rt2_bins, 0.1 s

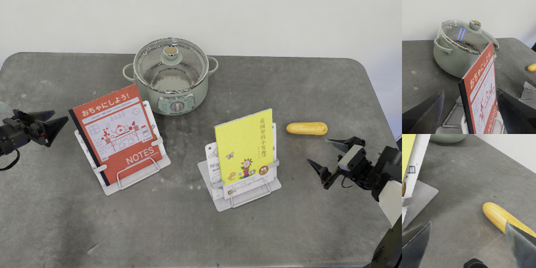R 400 -369 112, 71 55 -43, 68 -70 22, 76. L 404 314 240, 73 -62 -30, -52 -78 35, 55. Camera -8 5 847, 53 -5 -85, 0 -100 5

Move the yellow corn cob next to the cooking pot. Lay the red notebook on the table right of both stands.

0 139 122 126 121 128 138 34 136 129 131 126 131 119 97
